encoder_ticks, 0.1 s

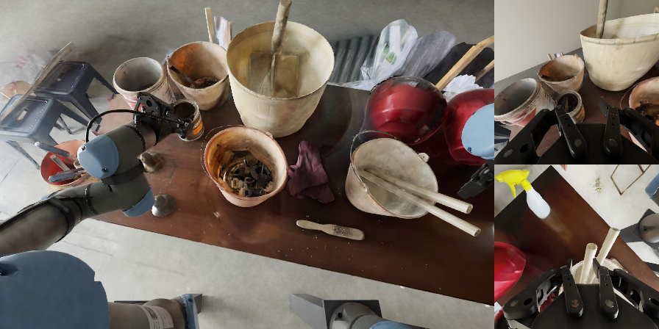R joints -101 -82 -108 -90 80 134, 340 -551 258, -20 -15 -97, -58 81 0, 45. L joints -74 -99 -134 15 59 33, 596 196 229, 79 -31 -52, -46 -87 -18, 66. Camera 151 1 790, 43 -1 -90, 0 -100 0
903,1118,815,1028,2953,3570,45,1211,925,525,2216,2714,2425,66

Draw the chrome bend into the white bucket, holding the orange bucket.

903,1118,815,1028,2953,3570,46,1076,1049,588,2059,2816,2402,67
